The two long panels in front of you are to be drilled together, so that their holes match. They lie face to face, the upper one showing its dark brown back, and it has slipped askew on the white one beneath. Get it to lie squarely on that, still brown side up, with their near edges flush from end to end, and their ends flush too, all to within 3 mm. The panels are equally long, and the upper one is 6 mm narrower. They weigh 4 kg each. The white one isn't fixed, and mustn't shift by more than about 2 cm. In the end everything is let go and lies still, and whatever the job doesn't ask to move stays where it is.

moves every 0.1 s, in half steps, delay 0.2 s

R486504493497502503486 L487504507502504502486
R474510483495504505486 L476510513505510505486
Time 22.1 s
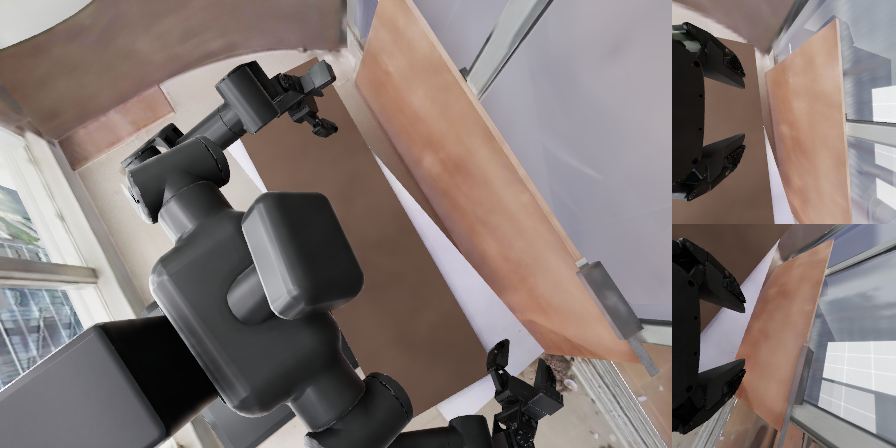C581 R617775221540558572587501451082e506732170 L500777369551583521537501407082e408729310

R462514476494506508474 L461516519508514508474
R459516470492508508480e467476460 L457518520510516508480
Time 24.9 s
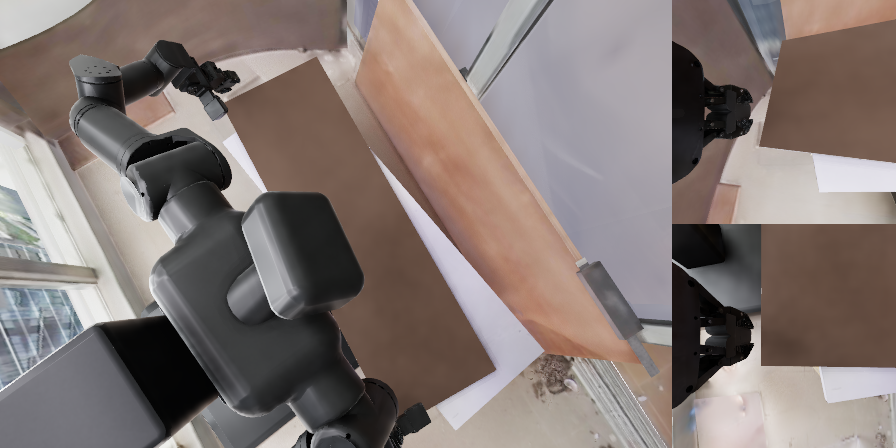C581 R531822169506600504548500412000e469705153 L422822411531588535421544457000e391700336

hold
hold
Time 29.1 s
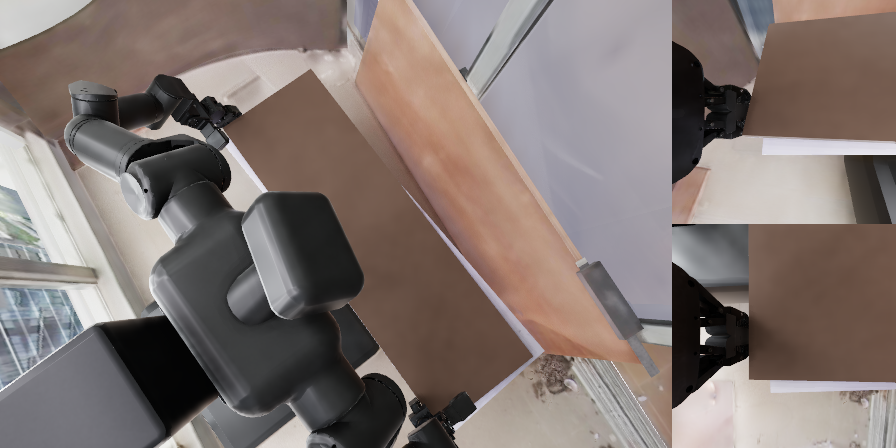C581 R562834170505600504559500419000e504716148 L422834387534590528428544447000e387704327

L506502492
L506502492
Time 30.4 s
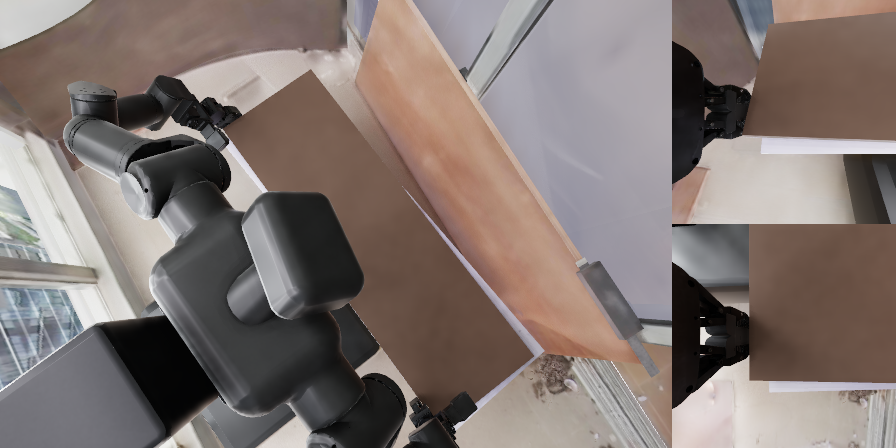C581 R563834170505600504559500419000e505716148 L422833386535590528428544447000e386703327

R508502500 L496504472
L498504482
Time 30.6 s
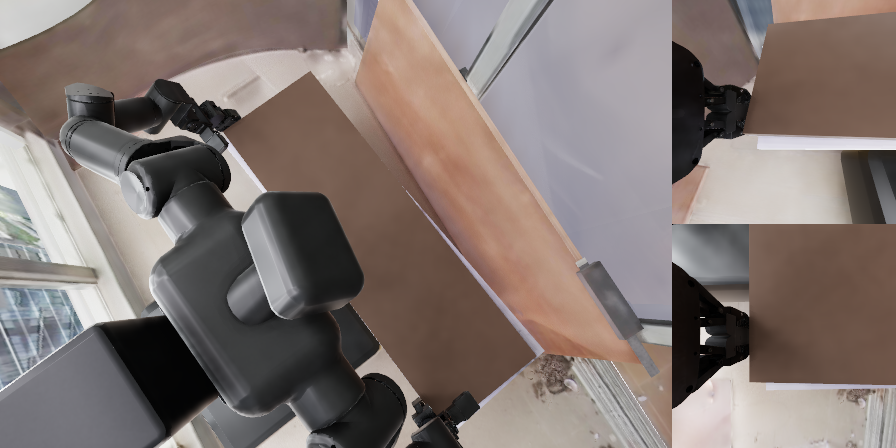C581 R565834170505600504560500420000e506716148 L421833383535590528428545446000e385702326

R502502500500498500500 L498502484500498500500
R502502500 L498502482
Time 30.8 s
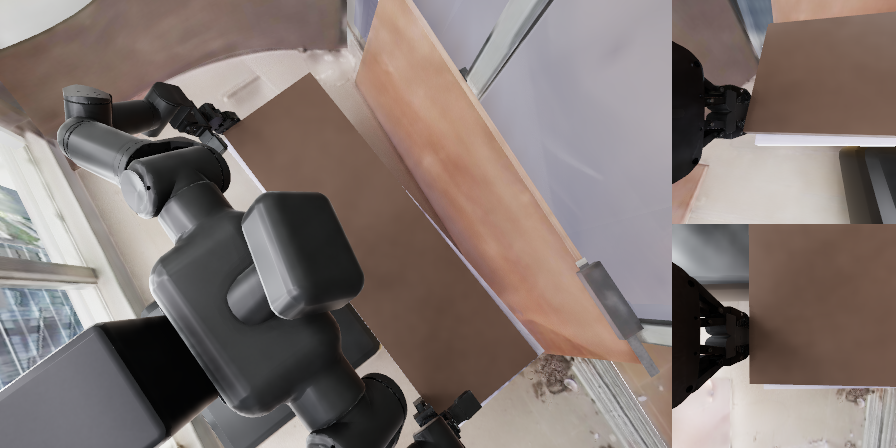C581 R566834171505600504560500420000e507716148 L421833382535589528429545446000e384702325

R504502499 L499502478
R504502499 L500502480
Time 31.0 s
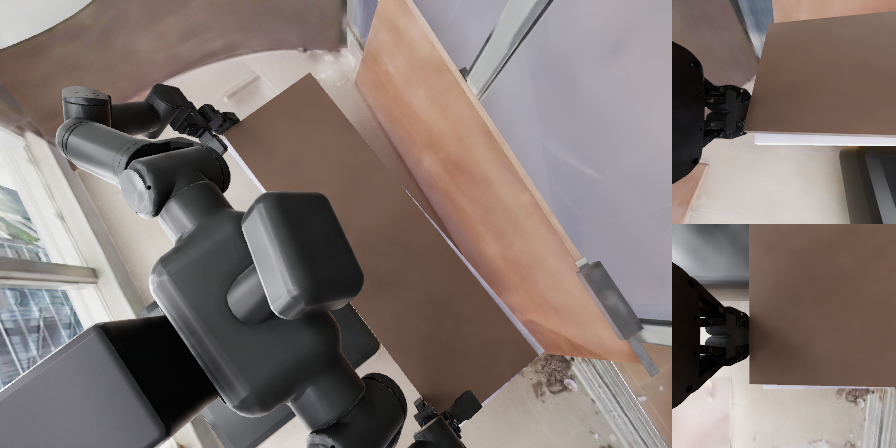C581 R566834171505600504561500420000e507716148 L421833381534589529429545446000e384702324

R504502499 L500504480
R502502500500498500500 L500504484
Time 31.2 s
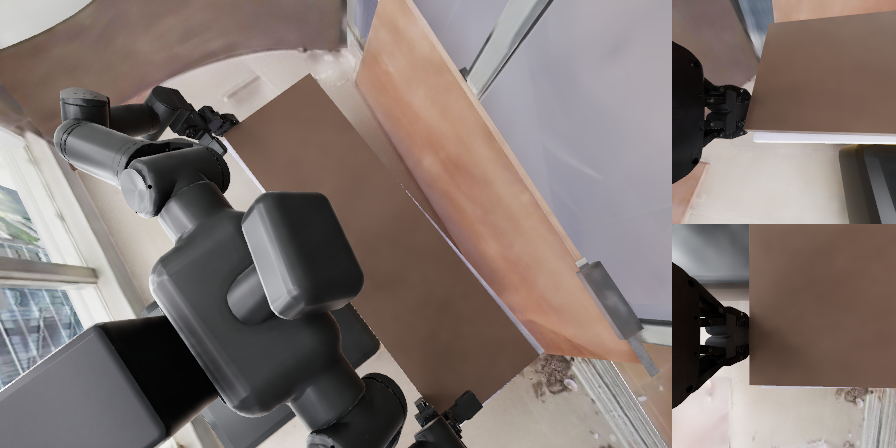C581 R567834171505600504561500421000e508716148 L420833380534589529429545446000e383701324

L501502487
L502502489
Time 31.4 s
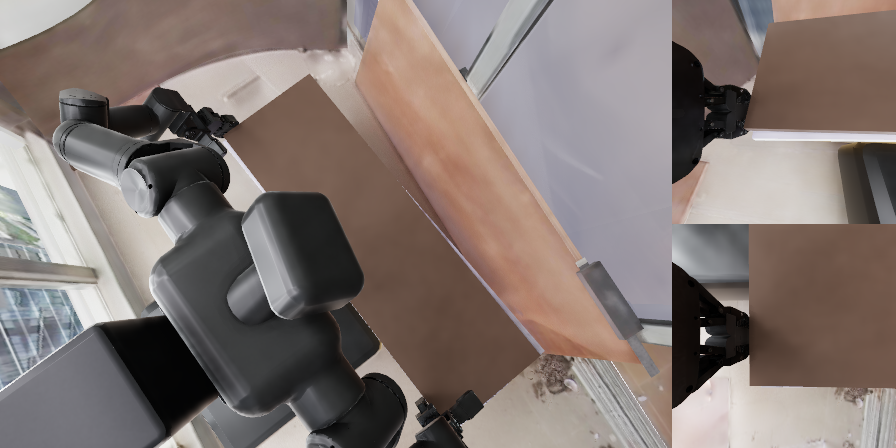C581 R567834171505600504561500421000e508716148 L420833379534589529429545446000e383701323

L502502491
R498502498 L502502491
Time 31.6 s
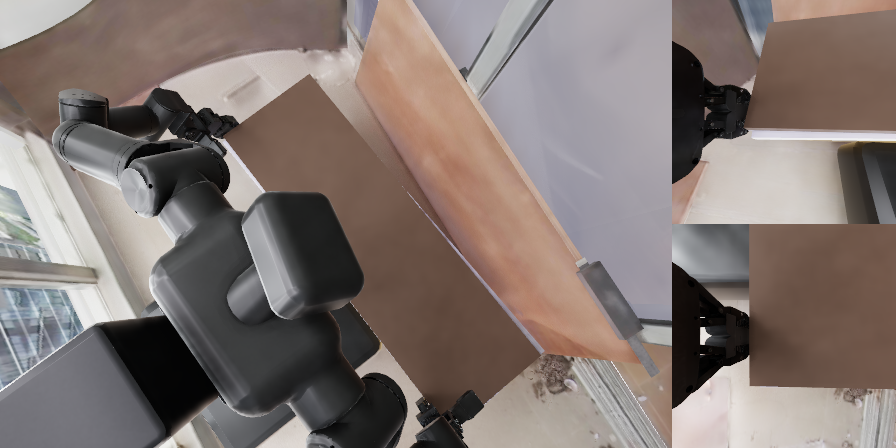C581 R567834171505600504561500421000e508716148 L420834379534589529429545446000e382701323

L502502491
L502502491
L502502491
L502502491
L502502491
L502502491
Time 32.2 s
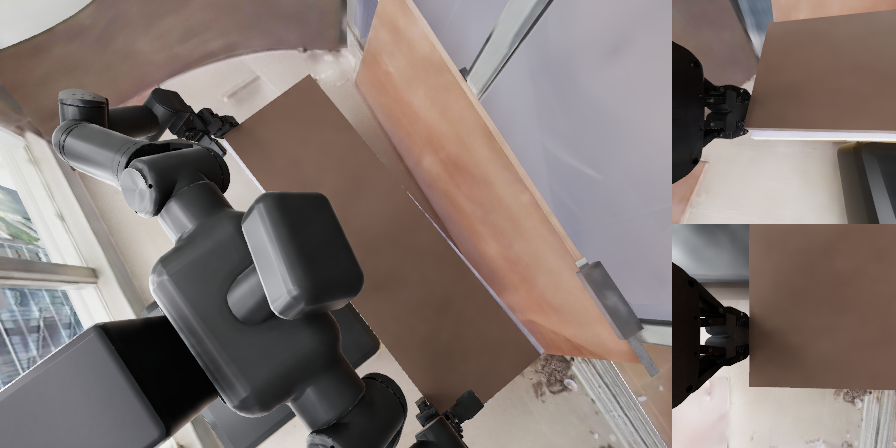C581 R567834171505600504561500421000e508716148 L420834379534589529429545446000e382701323

L502502491
L502502491
L502502491
R504502499 L501502485498498498500
R508502500500498500500 L500502480
R509500504 L499502476
R507500505 L500504482
